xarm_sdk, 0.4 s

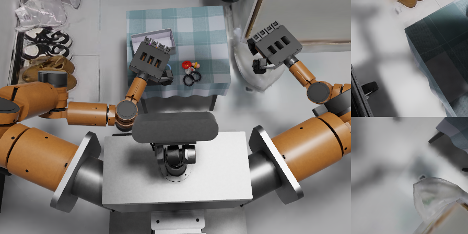R 450 -348 124, 8 8 -99, -99 8 -7, 34, tips -96 -77 146, -93 -111 149, -68 -127 147, -37 -90 43, -19 -109 36. L 438 48 69, 6 2 -100, 97 21 6, 57, tips -96 71 151, -111 135 152, -82 147 152, -37 90 42, -19 109 34. Camera -219 0 1279, 34 -1 -94, -4 -100 -1
right.set_servo_cartesian([450.2, -347.7, 123.7, -175.8, 4.8, -94.5])
right.set_gripper_position(191)
right.move_thumb(-96.1, -77.4, 145.5)
right.move_index(-93.4, -111.5, 148.8)
right.move_middle(-67.9, -126.6, 146.8)
right.move_ring(-37.3, -90.4, 42.8)
right.move_little(-18.7, -109.1, 35.5)
left.set_servo_cartesian([438.2, 48.1, 69.0, 176.7, -0.3, 102.4])
left.set_gripper_position(322)
left.move_thumb(-95.7, 71.3, 151.4)
left.move_index(-111.2, 134.5, 151.5)
left.move_middle(-81.7, 147.3, 152.1)
left.move_ring(-36.9, 90.5, 42.5)
left.move_little(-18.7, 109.2, 33.9)

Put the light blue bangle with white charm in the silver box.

right.set_servo_cartesian([450.2, -347.6, 123.7, -175.7, 4.8, -94.5])
right.set_gripper_position(184)
right.move_thumb(-96.3, -77.4, 145.5)
right.move_index(-93.8, -111.9, 148.9)
right.move_middle(-67.9, -126.6, 146.9)
right.move_ring(-37.2, -90.4, 43.2)
right.move_little(-18.7, -109.2, 35.7)
left.set_servo_cartesian([448.2, 38.9, 74.0, 175.3, -0.7, 99.6])
left.set_gripper_position(315)
left.move_thumb(-96.0, 70.7, 152.0)
left.move_index(-111.6, 135.0, 151.6)
left.move_middle(-81.5, 147.0, 152.1)
left.move_ring(-36.7, 90.5, 43.1)
left.move_little(-18.7, 109.3, 34.3)
